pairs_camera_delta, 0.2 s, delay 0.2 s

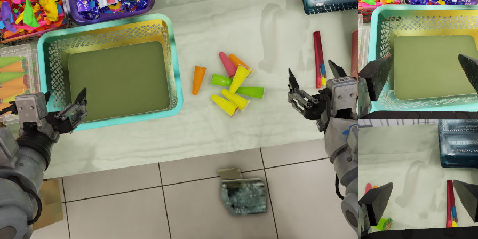R 254 -102 720, -12 -76 63, 98 -21 -7, 77. L -227 -55 746, 11 -64 76, 98 -7 -20, 77. Camera 1090, -11 -10 -99

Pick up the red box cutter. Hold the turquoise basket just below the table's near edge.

R: position x=+13 y=-8 z=+9 rotation rx=-5.3 ry=+1.4 rz=+2.6 grip=-13 | L: position x=-29 y=-38 z=+2 rotation rx=-13.6 ry=+1.4 rz=+0.8 grip=-22
